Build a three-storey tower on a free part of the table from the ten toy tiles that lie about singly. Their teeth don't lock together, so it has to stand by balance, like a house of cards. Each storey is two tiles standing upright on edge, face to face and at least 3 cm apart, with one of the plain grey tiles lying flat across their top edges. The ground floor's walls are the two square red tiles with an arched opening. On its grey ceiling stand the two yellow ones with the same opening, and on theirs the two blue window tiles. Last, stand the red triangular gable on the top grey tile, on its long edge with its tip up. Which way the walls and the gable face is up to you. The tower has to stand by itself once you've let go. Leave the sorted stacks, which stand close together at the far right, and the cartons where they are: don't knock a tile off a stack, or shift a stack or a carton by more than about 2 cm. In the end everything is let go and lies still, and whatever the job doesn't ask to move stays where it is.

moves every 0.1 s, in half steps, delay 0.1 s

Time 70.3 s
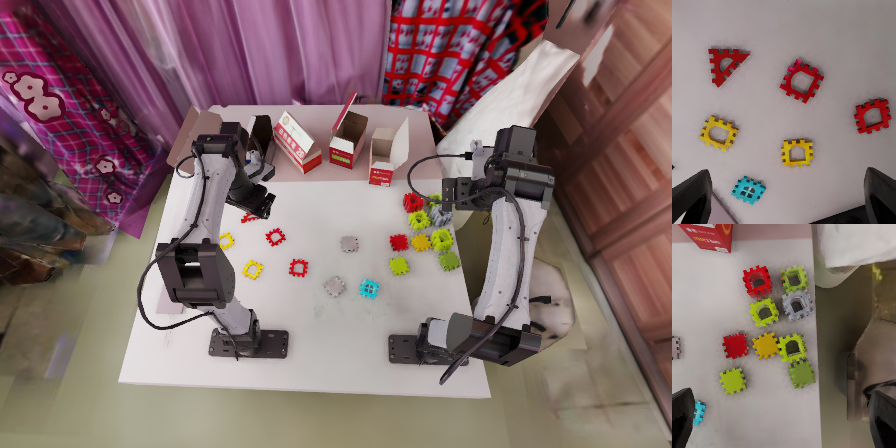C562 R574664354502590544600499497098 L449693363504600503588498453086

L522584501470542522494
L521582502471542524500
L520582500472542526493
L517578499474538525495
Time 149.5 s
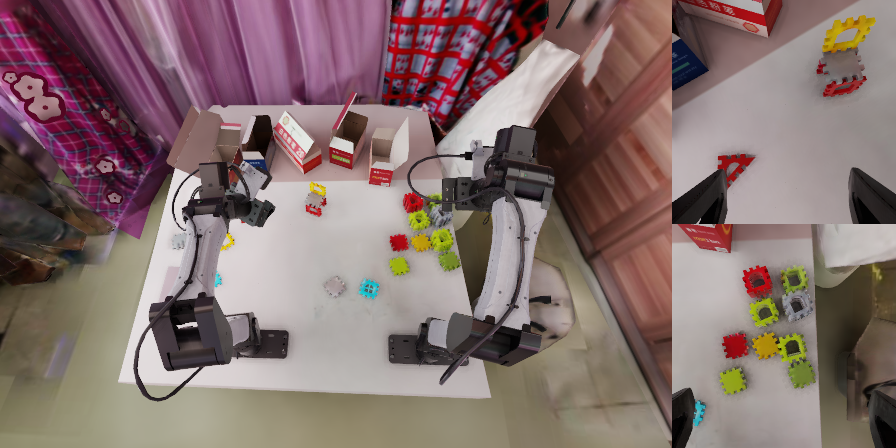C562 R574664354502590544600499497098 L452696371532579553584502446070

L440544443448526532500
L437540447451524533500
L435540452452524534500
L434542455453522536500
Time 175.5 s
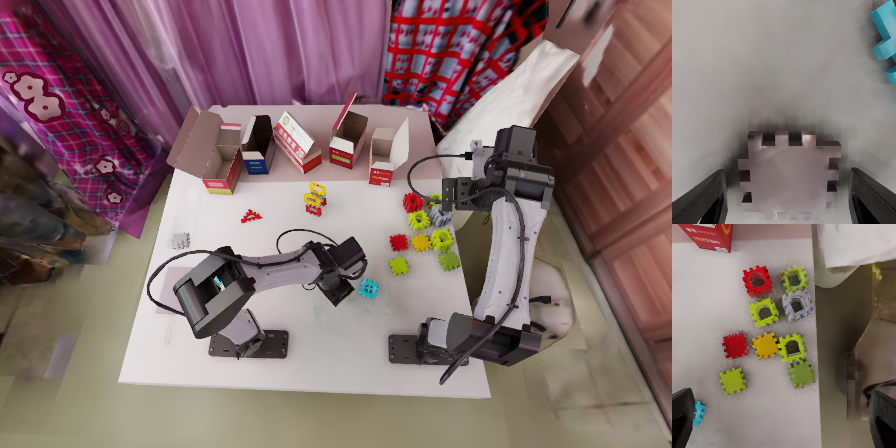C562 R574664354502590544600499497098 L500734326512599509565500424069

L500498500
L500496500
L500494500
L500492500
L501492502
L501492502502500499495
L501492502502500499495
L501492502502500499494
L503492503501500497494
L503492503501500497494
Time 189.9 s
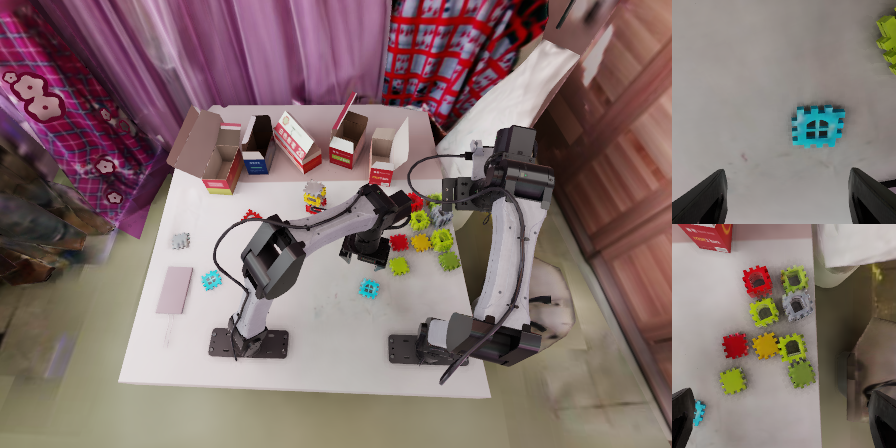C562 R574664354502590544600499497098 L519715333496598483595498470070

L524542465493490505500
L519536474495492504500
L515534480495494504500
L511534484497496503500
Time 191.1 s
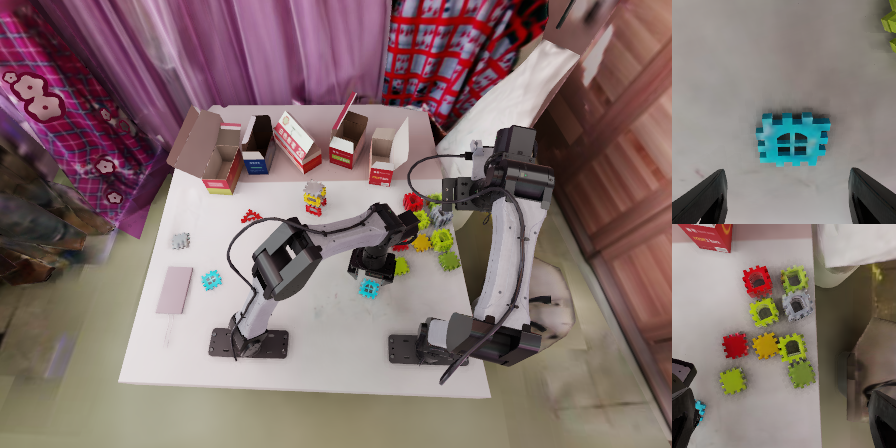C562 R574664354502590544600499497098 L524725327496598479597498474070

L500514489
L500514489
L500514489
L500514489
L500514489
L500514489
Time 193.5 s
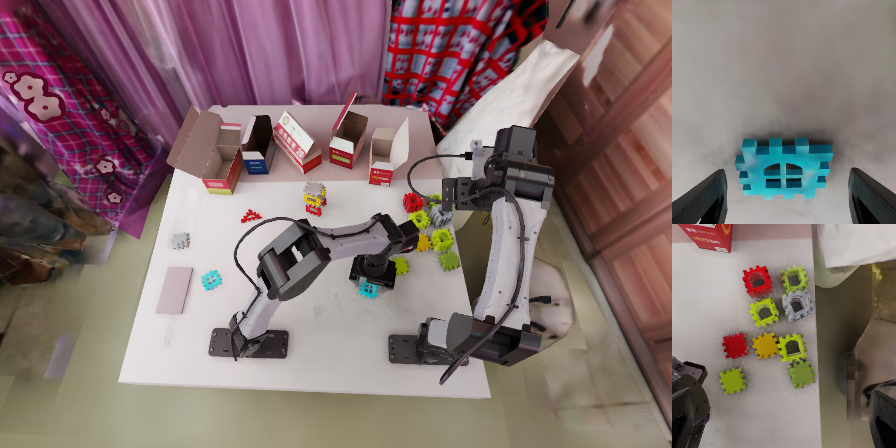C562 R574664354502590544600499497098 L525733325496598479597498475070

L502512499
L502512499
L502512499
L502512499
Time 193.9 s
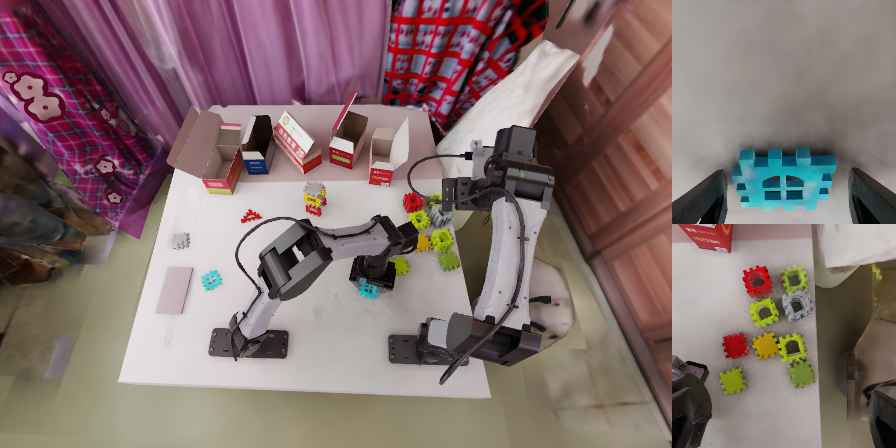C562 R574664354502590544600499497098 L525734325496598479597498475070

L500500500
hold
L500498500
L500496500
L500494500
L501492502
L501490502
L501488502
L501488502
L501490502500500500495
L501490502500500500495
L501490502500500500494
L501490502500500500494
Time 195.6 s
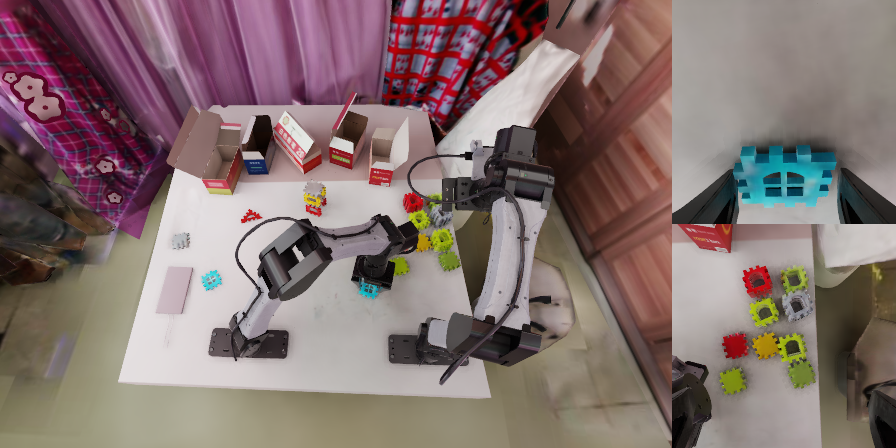C562 R574664354502590544600499497098 L525734325496598479597499475056

L501496502500500500494
L500498500500500500494
L500498500500500500494
L500498500500500500495
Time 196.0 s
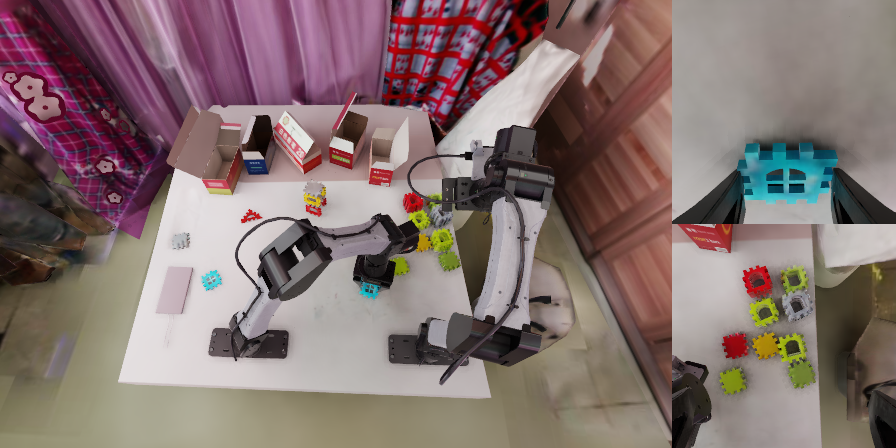C562 R574664354502590544600499497098 L525733325496598479597499475050

L500498500500500500495
L501490502504500498507
L501482502
L499466507512500497500
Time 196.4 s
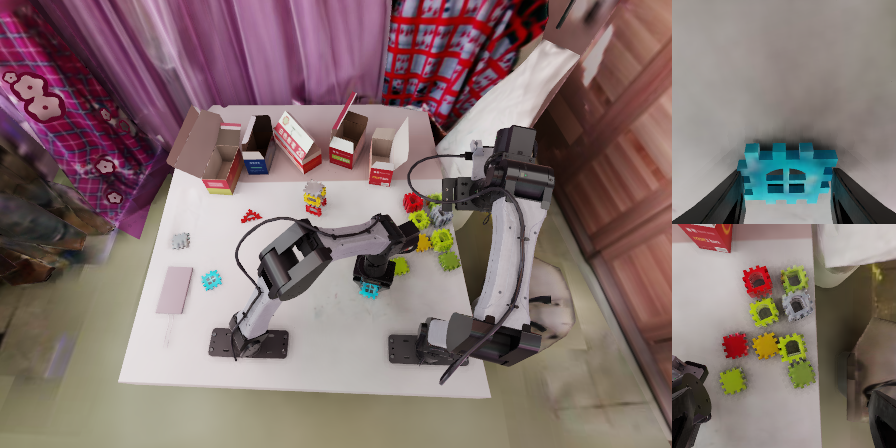C562 R574664354502590544600499497098 L525733325496598479597499475050

L497450512519500494500
L490432526533502490500
L482418539542502486500
L470422555551502486500
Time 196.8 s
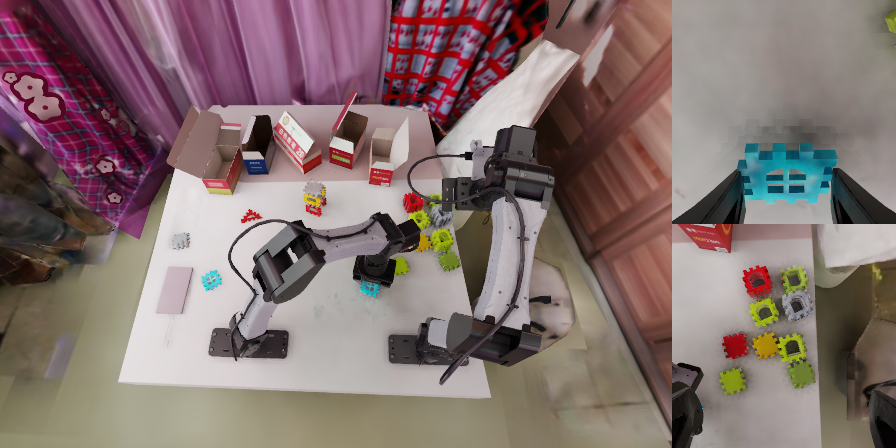C562 R574664354502590544600499497098 L525728326498599485597498475050

L465434568555502486500
L463444580559502485500
L464446586563504483500
L464442597564504482500
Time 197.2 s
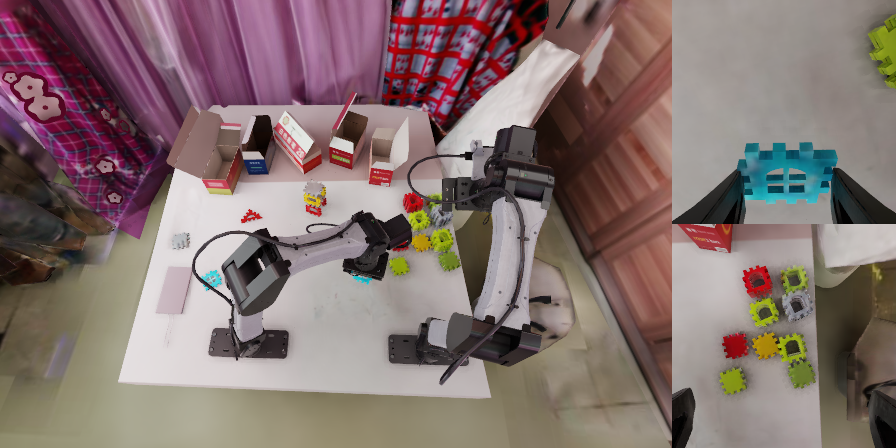C562 R574664354502590544600499497098 L519718332504600507596498473050

L468436600566504482500
L471434603568504481500
L472432600568506481500
L472430600570506480507
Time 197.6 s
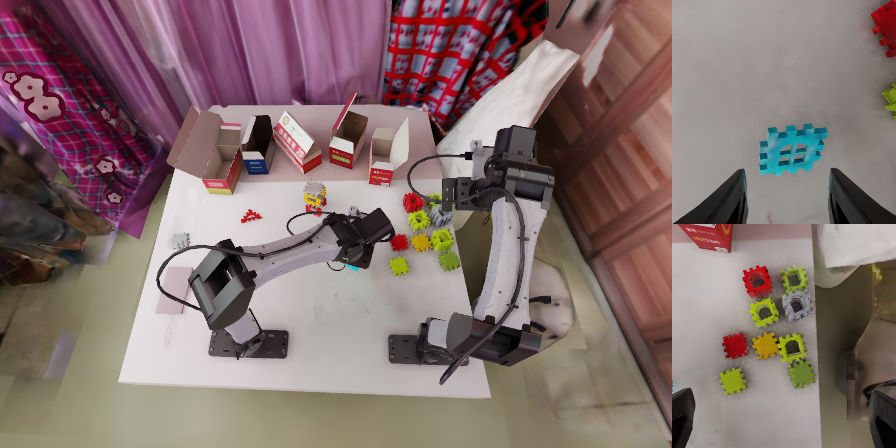C562 R574664354502590544600499497098 L512711343511594532596499471047

L475426601570504480500
L475424601571504477500
L500500500500500500507
L500500500500500500500
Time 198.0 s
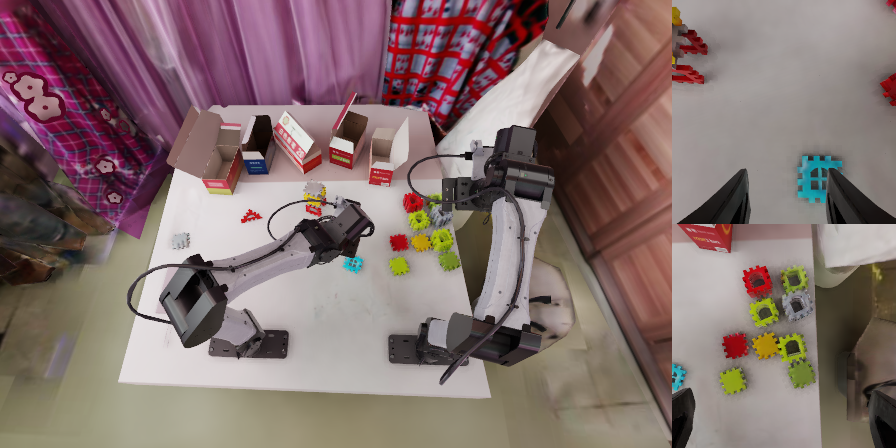C562 R574664354502590544600499497098 L506706353518583553595499469044

L506504493
L496494506505498496507
L497490508507498495500
L497490508507498495500
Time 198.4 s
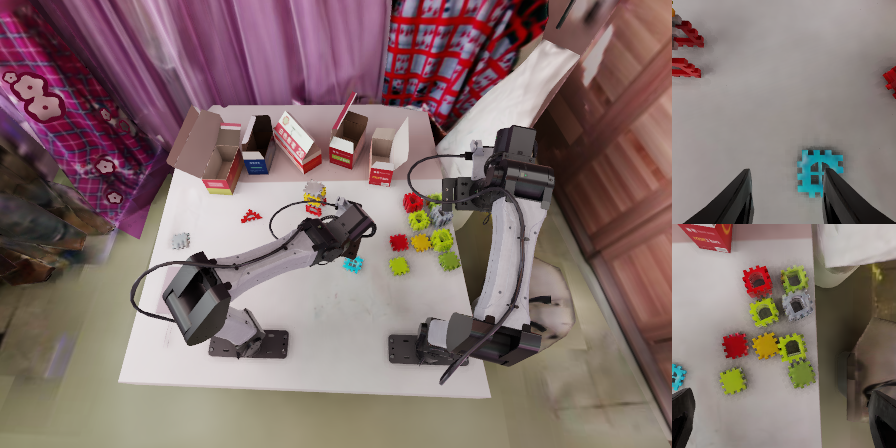C562 R574664354502590544600499497098 L506707351516585550595501468041

L499490507507498495507
L499490507507498495500
L500490509507498495500
L500490509507498495507
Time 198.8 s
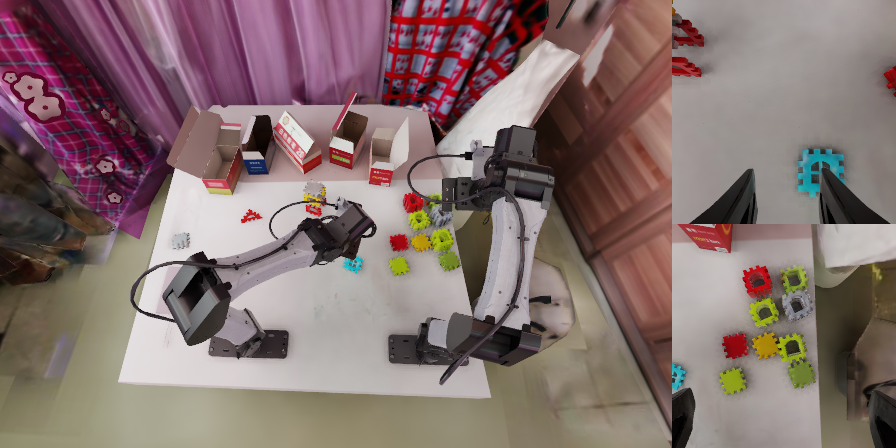C562 R574664354502590544600499497098 L506707351516585549595501468037

L500488509507498495500
L500488509507498495500
L500488509508498494514
L500488511508498494500
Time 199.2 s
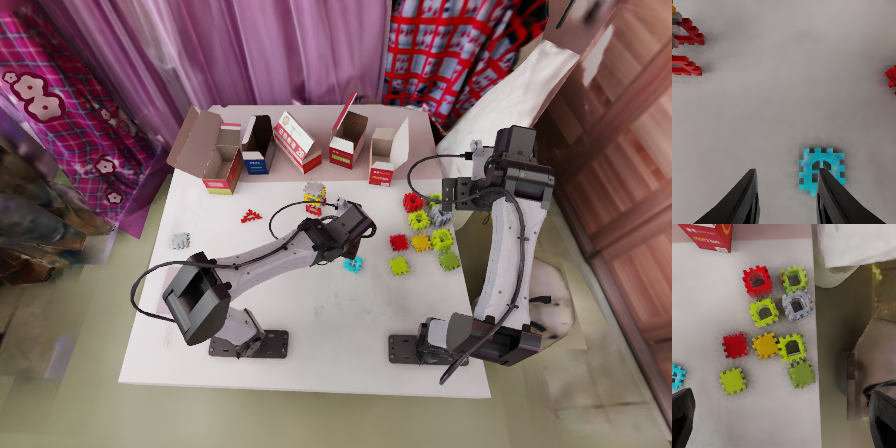C562 R574664354502590544600499497098 L506708351515586549595501468038

L500488511508498494494
L500488511508498494494
L500488511508498494494
L500488511508498494500
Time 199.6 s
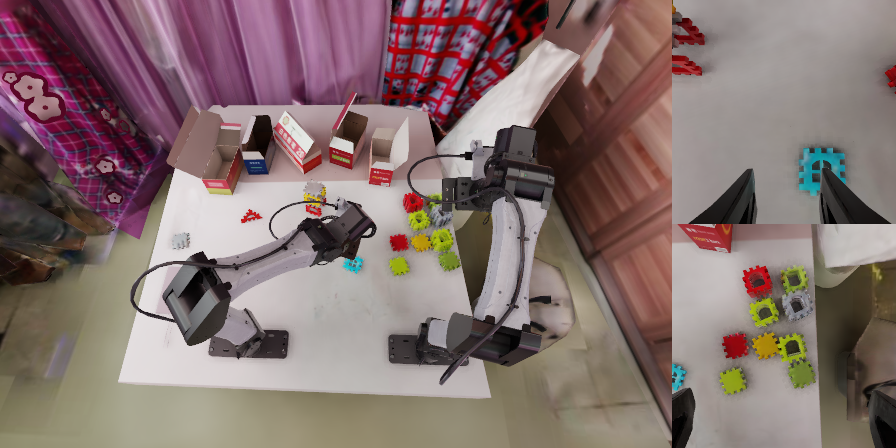C562 R574664354502590544600499497098 L506708351515586549595501468039

L502488510508498494495
L502488510507498495500
L502490510507498495500
L500492509
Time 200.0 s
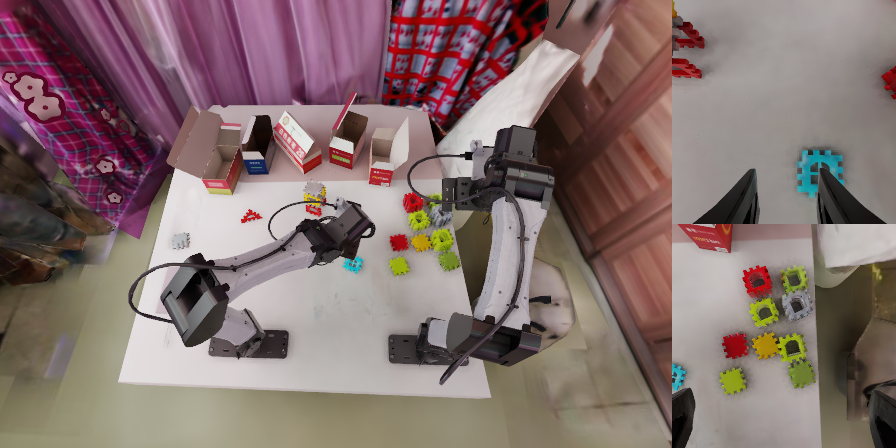C562 R574664354502590544600499497098 L506707351517585550595500468035

L499494507
L499494507
L499494507
L499494507
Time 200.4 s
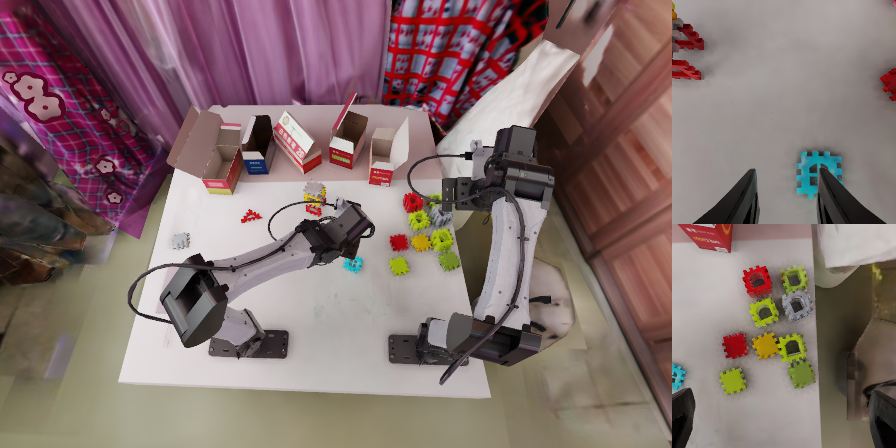C562 R574664354502590544600499497098 L506707351517584551595499468035

L501496506500500500500
L502498505495500502500
L505504502485500505500
L510508498475500507500
L516518493464500512500
L516526486456502513500
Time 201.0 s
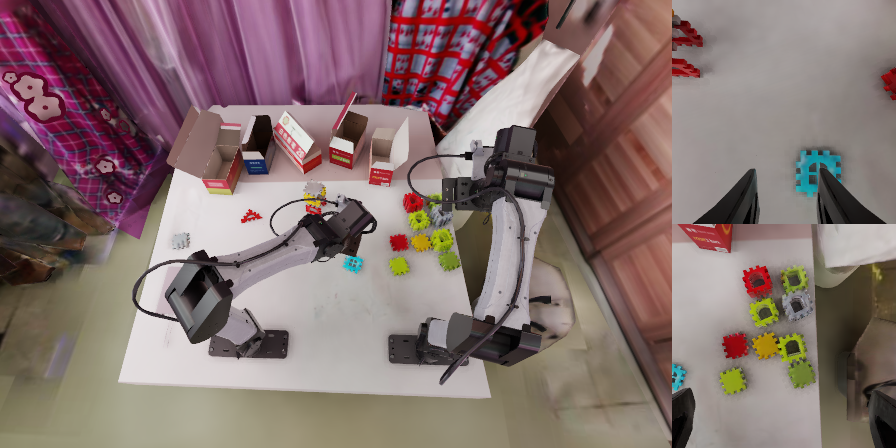C562 R574664354502590544600499497098 L507707352516587546595499469035

L513530479448502516507
L510532474444502516507
L509532470442502517511
L507532466440502518507
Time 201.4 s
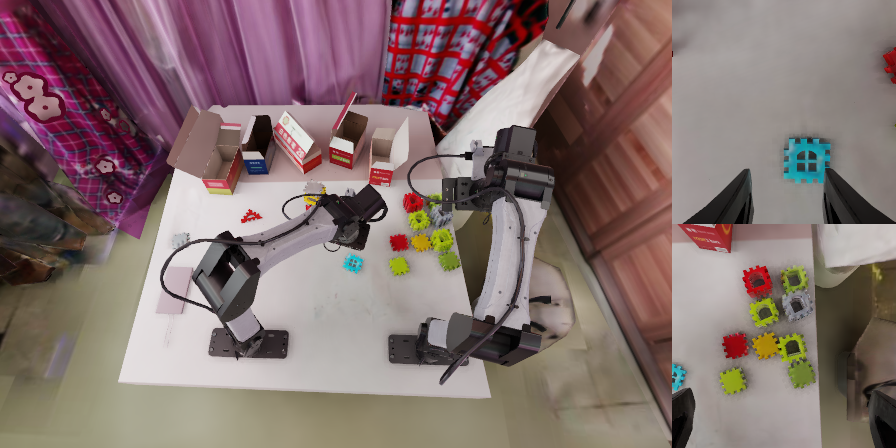C562 R574664354502590544600499497098 L511710352510596526595499469043

L505532463441502520511
L505530463439504520508
L503530462441504520512
L498532461443504519508
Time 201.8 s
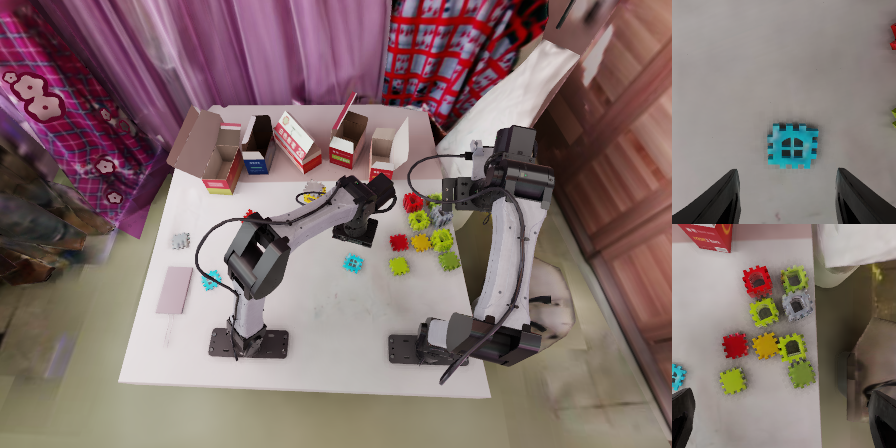C562 R574664354502590544600499497098 L515714351503600503595498470057

L492538462451504517511
L491538465458504514507
L491530469467504510500
L494526476475502509500
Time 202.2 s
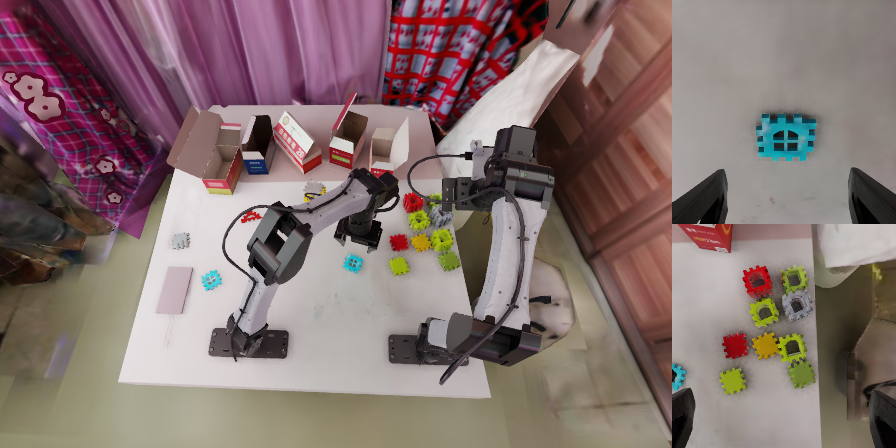C562 R574664354502590544600499497098 L515720349496599484595499469069

L495522483483502505500
L495522485486502504500
L494524487486502504500
L494524487486502504500
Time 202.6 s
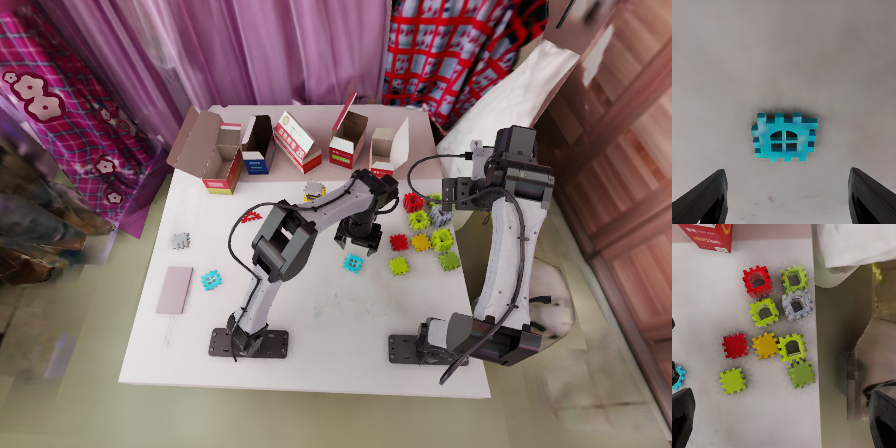C562 R574664354502590544600499497098 L515722348495598480595498469069

L492530488487502506500
L492534488489502505500
L492530488489500505500
L492524488489500505500
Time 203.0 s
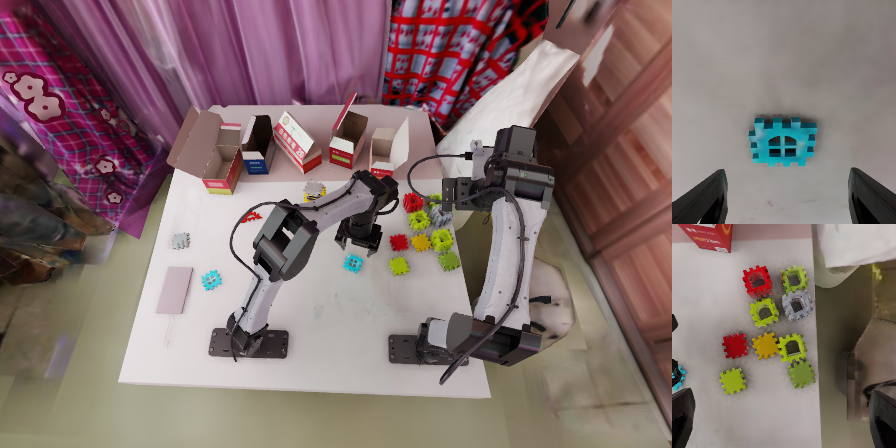C562 R574664354502590544600499497098 L516724348495598479595498469069

L493520490489500505500
L492518488489500505500
L492518488489502505500
L492518488489500505500
L492518488489500505500
L492518488489500505500
L492518488489500505500
L492518488489500505500
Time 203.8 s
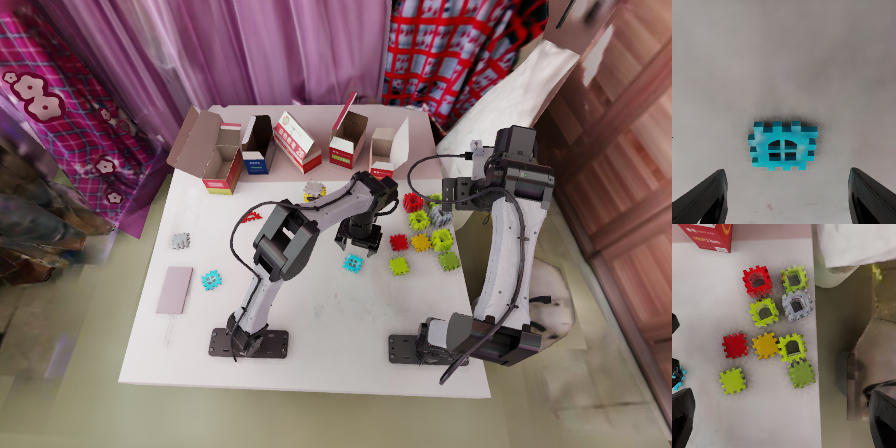C562 R574664354502590544600499497098 L516725348495598479595498469069

L492514488489502505500
L493508490493502503500
L494500492
L495496493
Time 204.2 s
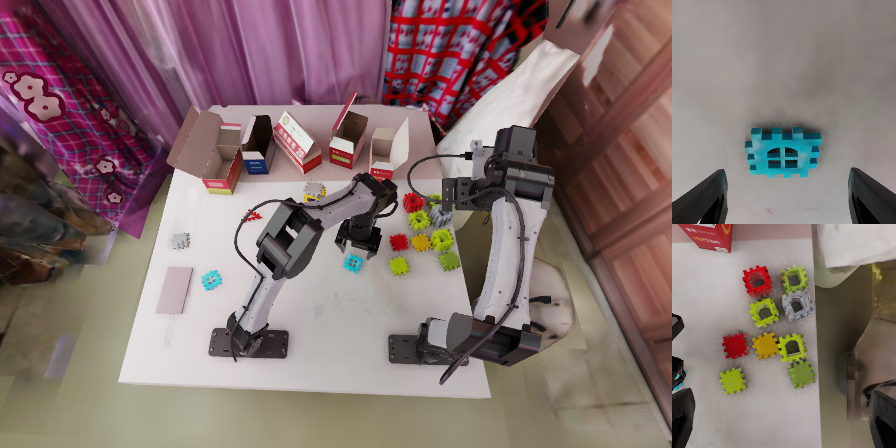C562 R574664354502590544600499497098 L515727347494597476595498469069

L493496494
L493496494
L493496494
L492496492
L494496492
L495496493
L495494493
L495494493
L495496493
L496496495
L496496495
L493498490
L492502486497500503500
L491506484
L495504485497500503500
L499502487
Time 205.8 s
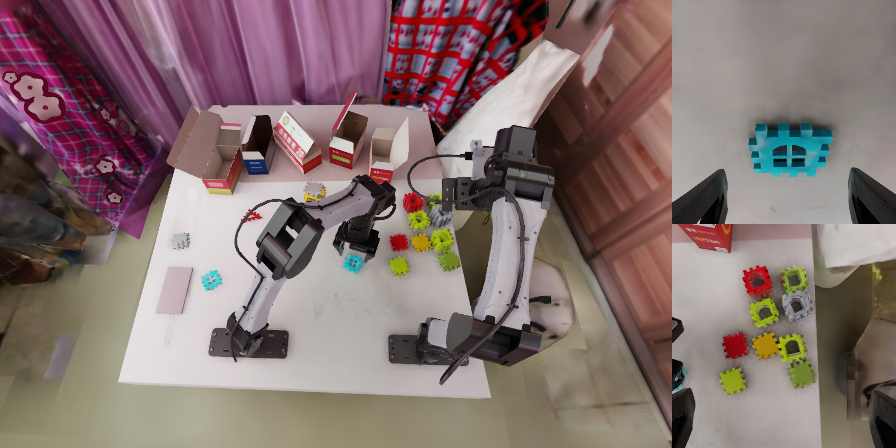C562 R574664354502590544600499497098 L513729345492596473595499469069

L504504494
L504508494
L505510496
L505514498
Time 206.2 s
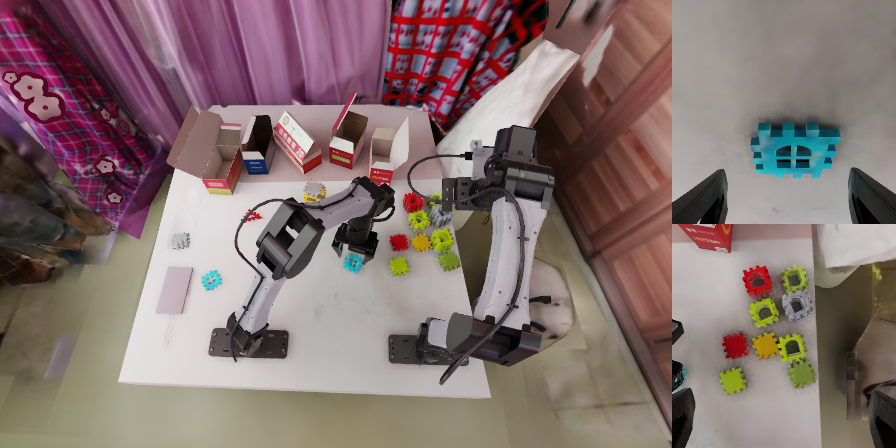C562 R574664354502590544600499497098 L513730345491596472595500469069

L506516499
L506516499
L506516499
L505516498
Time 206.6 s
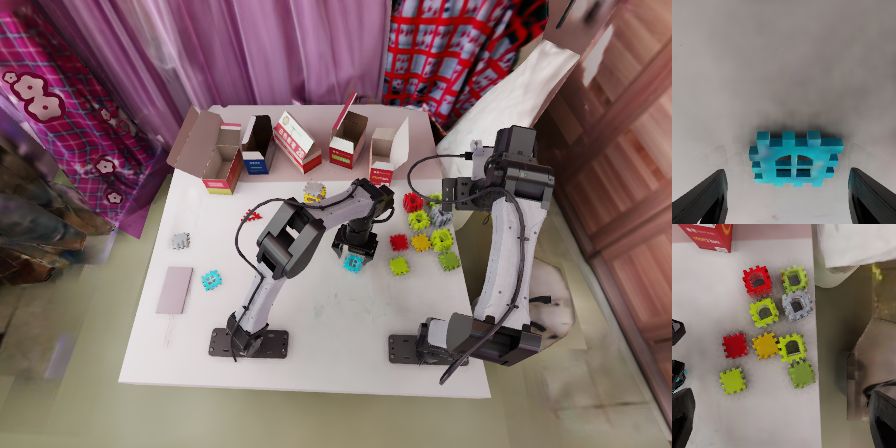C562 R574664354502590544600499497098 L513731345491596473595500469069

L505516498
L505516498
L505516498
L505516498
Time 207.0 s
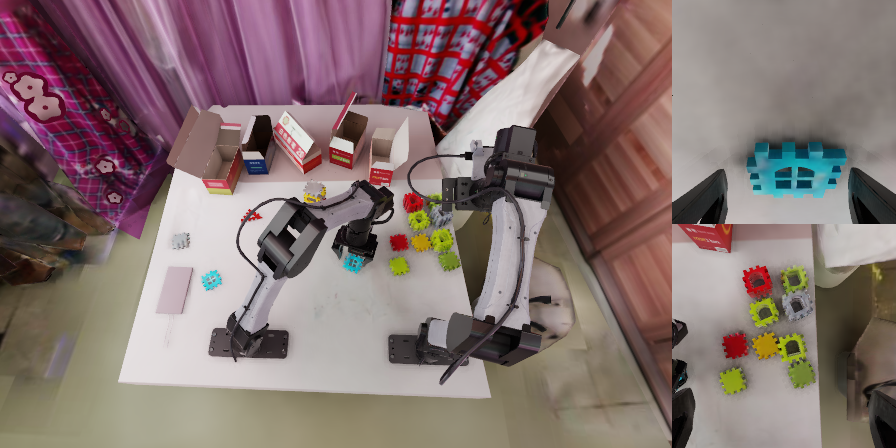C562 R574664354502590544600499497098 L513733345491596473595500469069

L505516498
L505516498
L505516498
L500500500
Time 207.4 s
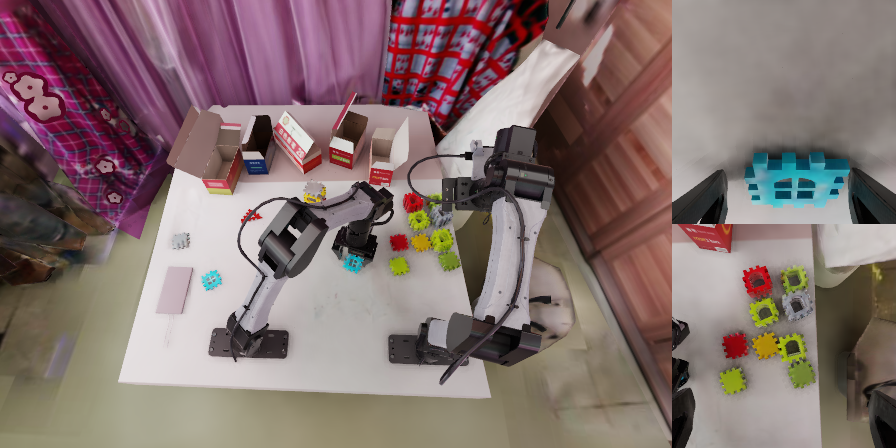C562 R574664354502590544600499497098 L513734345491596473595500469069

hold
L500498500
hold
L500498500500500500495
L500498500500500500495
L500498500500500500494
L502498499500500500494
L500498500500500500494
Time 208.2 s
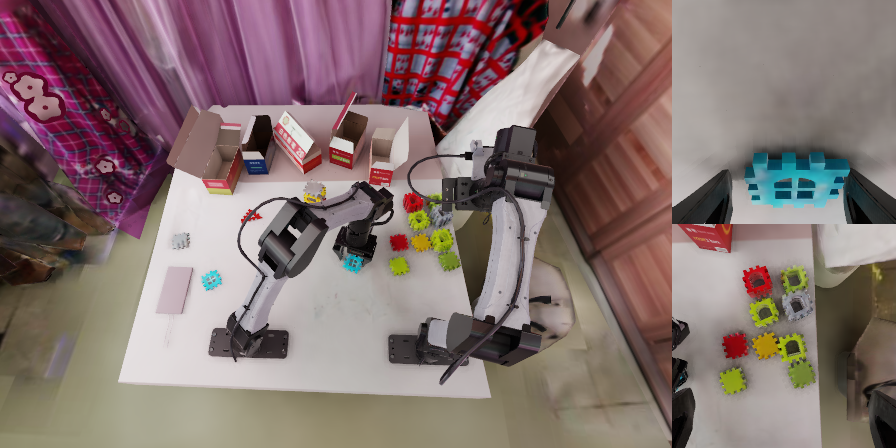C562 R574664354502590544600499497098 L513734345491596473595500469063

L500498500500500500494
L500498500500500500494
L500498500500500500494
L500498500500500500494
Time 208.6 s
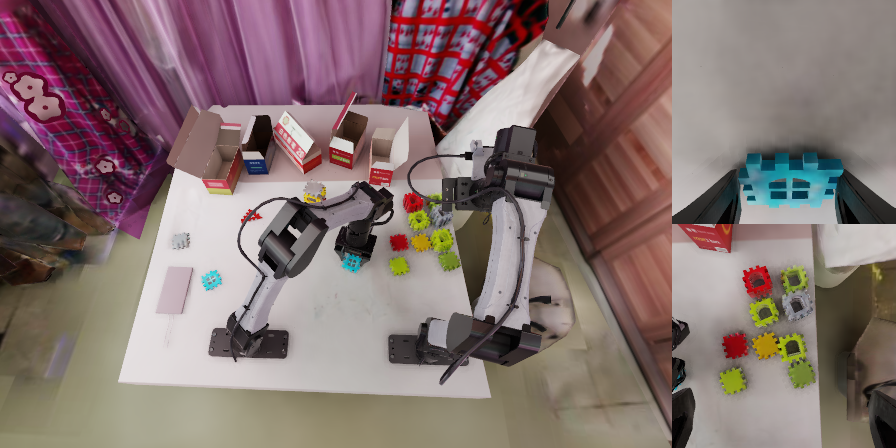C562 R574664354502590544600499497098 L513734345491596473595500469054

L502498499500500500494
L500500500500500500494
L500498500500500500495
L500498500500500500495
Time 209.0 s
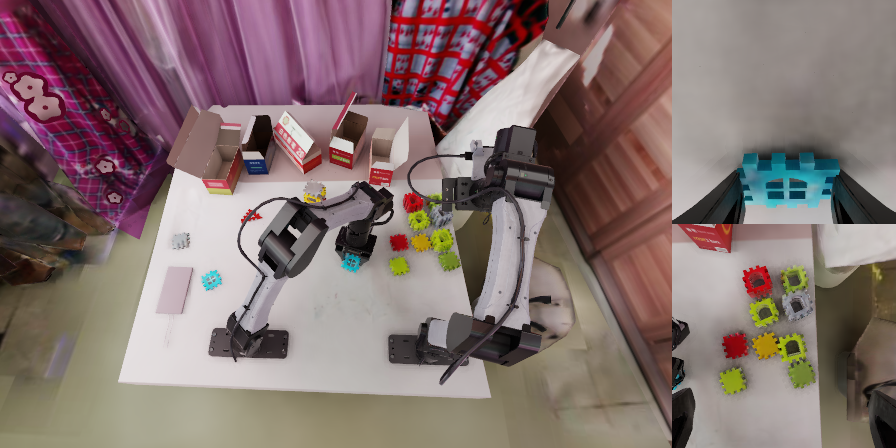C562 R574664354502590544600499497098 L513734345491596473595500469050

L500492500502500499507
L500484500504500498500
L499468503512500497500
L499450507519500494500
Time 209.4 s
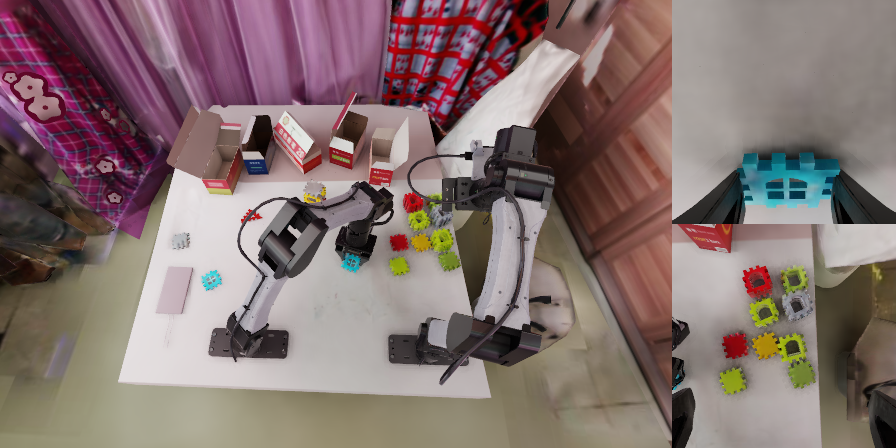C562 R574664354502590544600499497098 L513734345491596473595500469050

L493430518531500491500
L492414532542500486500
L487414545551500482500
L485420555557500481500
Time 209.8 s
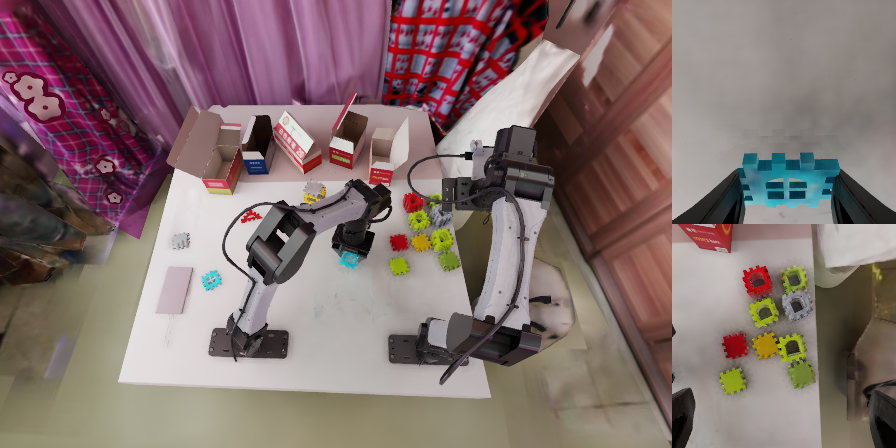C562 R574664354502590544600499497098 L511727346495598482595499468051

L480428564562500481500
L480430574564500481500
L482428578565502480500
L484424582566502477500
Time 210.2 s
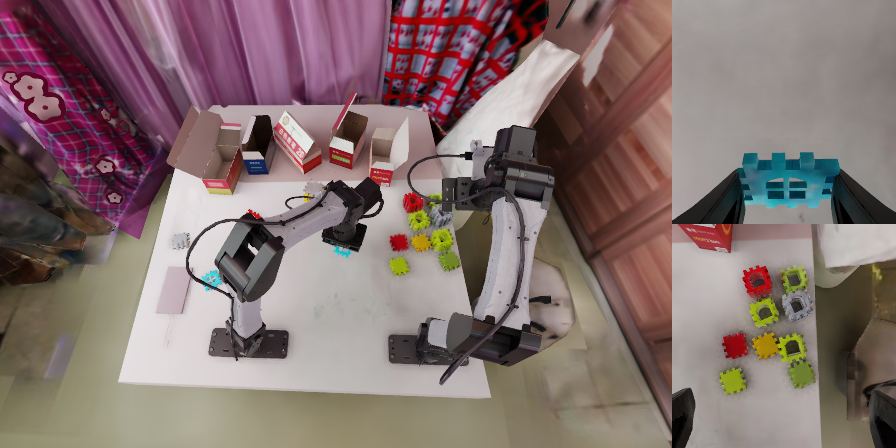C562 R574664354502590544600499497098 L506717351503600506595499468051

L486424581566504477500
L488422582568504476500
L491420583568504476500
L493418582570502475500
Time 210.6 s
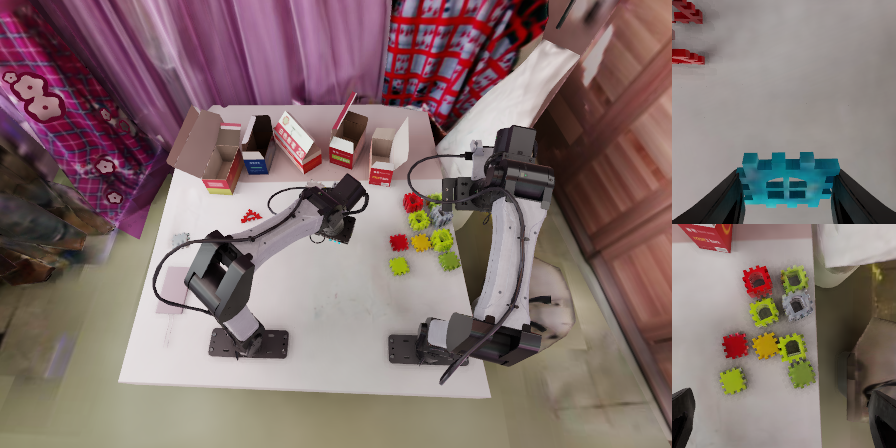C562 R574664354502590544600499497098 L501710358512595530594499466051

L492414585572502475500
L493410582574502474500
L493404584574502474500
L493398584576502473500
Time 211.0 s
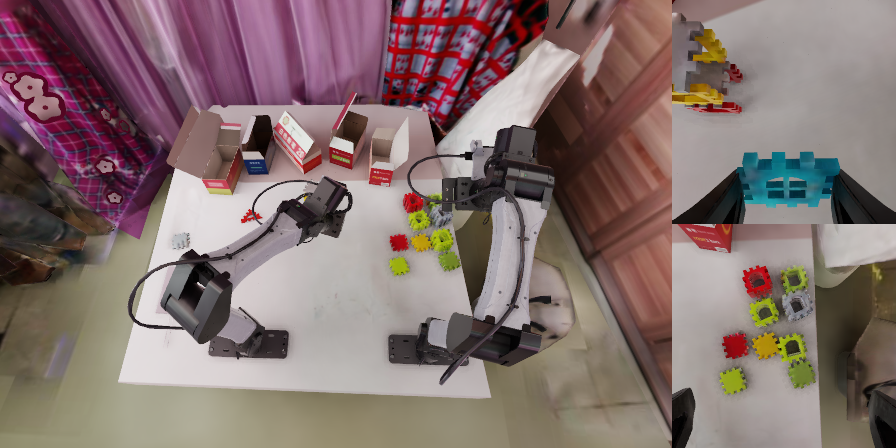C562 R574664354502590544600499497098 L497705366520583552593500464051

L495396583575502471500
L494394581577502470500
L495394579578504470500
L498390575578504468500
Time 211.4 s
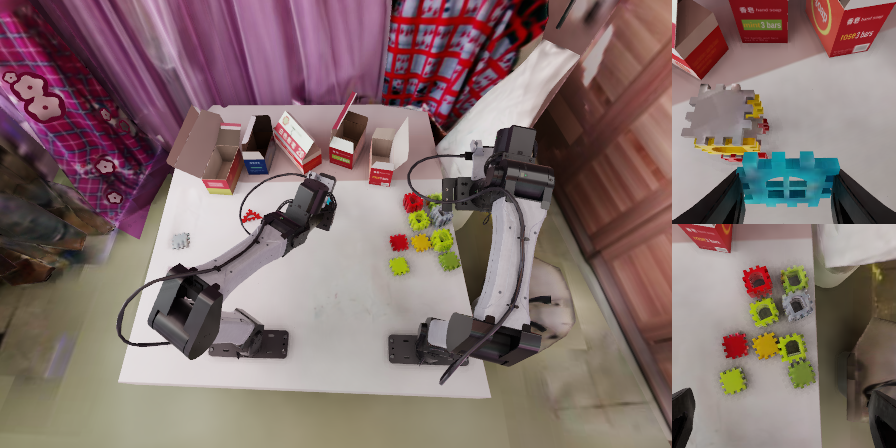C562 R574664354502590544600499497098 L493700375526565571593501464051

L499384571579506467500
L500376568581506466500
L499376566581506466500
L499382562580506469500
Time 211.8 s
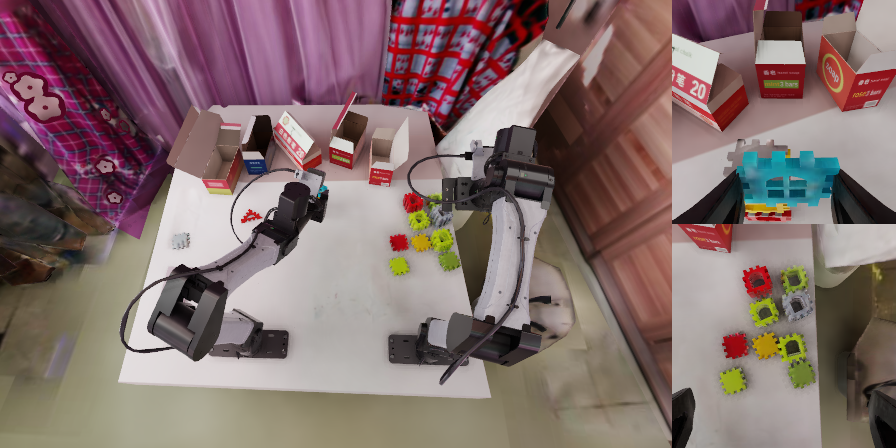C562 R574664354502590544600499497098 L489695384532542585594500465051

L499390551573506472500
L500390539569506474500
L503402527556506478500
L505418517543506483500
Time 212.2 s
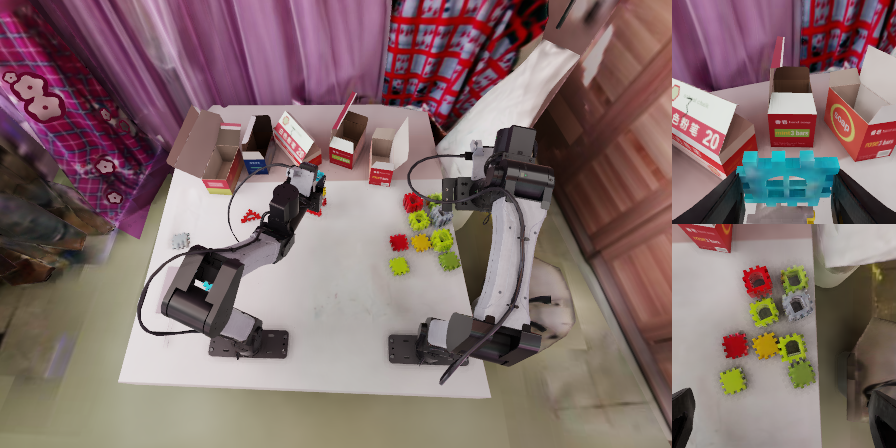C562 R574664354502590544600499497098 L488691392535519592593500464050

L507446510526506490500
L508464508515504495500
L508476508510502498500
L507478510508502499500
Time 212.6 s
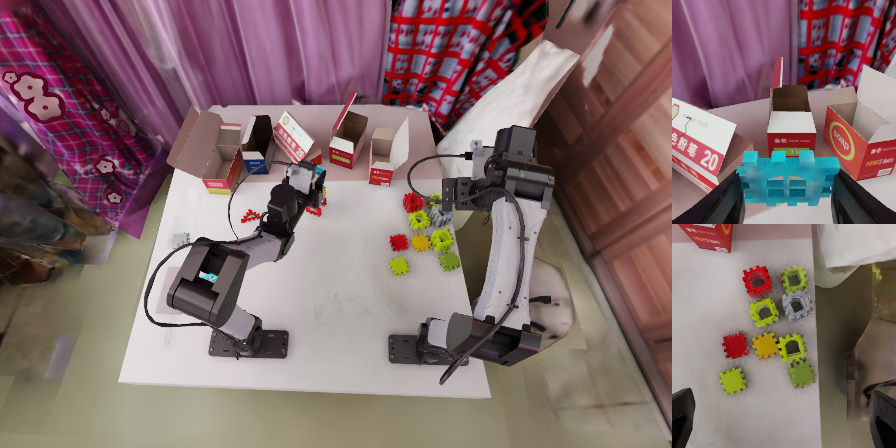C562 R574664354502590544600499497098 L488689394537514592593499462050

L507480510506502499500
L507478510506502499500
L508474512507502497500
L508468512509500496500
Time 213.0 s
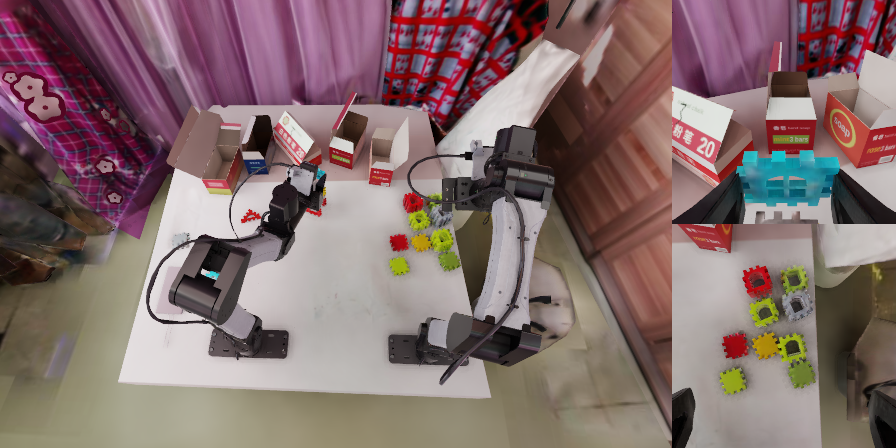C562 R574664354502590544600499497098 L488693394537519591593500462050

L506468515509500496500
L506466515509500496500
L506462515511500495500
L508460512514500496500
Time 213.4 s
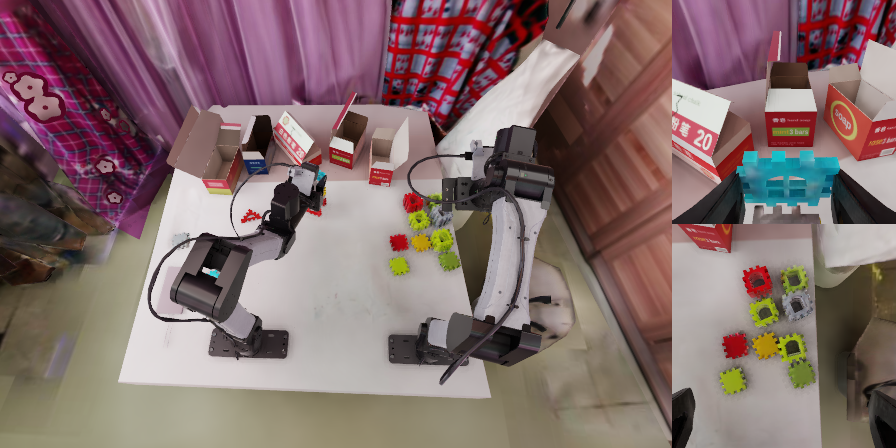C562 R574664354502590544600499497098 L488696394537522590592499462050

L507456510515500495500
L505454511515500495500
L507454510515500495500
L505454511515500495500
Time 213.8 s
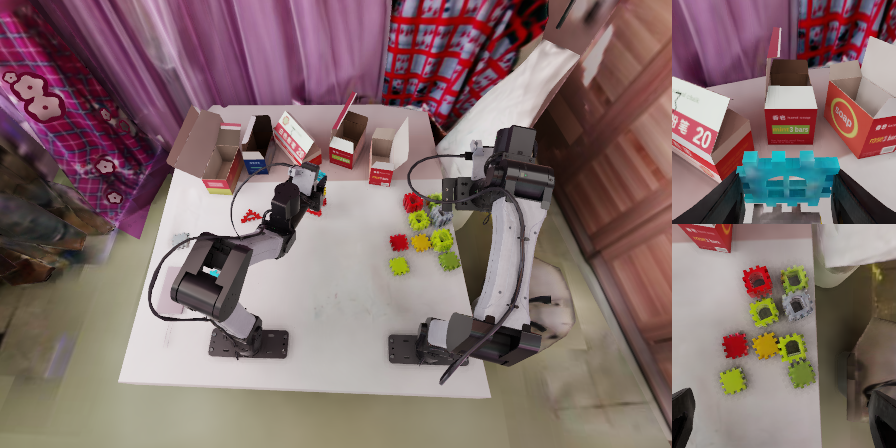C562 R574664354502590544600499497098 L488696394537523590592500462050

L505452511515500494500
L507452510517500495500
L507450510517500495500
L507448510517500495500
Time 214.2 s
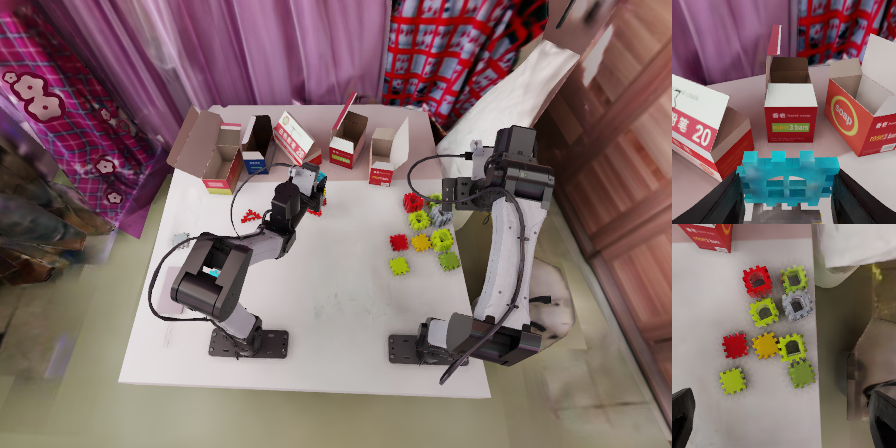C562 R574664354502590544600499497098 L488697394537524590592500462051

L505450511517500495500
L505450511517500495500
L507448510517500495500
L507448510517500495500
L507450510517500495500
L505450511517500495500
L505448511517500495500
L505448511516500493500
L507450510517500495500
L507448510517500495500
L505448511517500495500
L505448511516500493500
L507448510517500495500
L507448510517500495500
L505448511517500495500
L507448510519500494500
L507448510519500494500
L507448510519500494500
L507448510519500494500
L505448511519500494500
L505448511516500493500
L504456509515500494500
L505464507513500494500
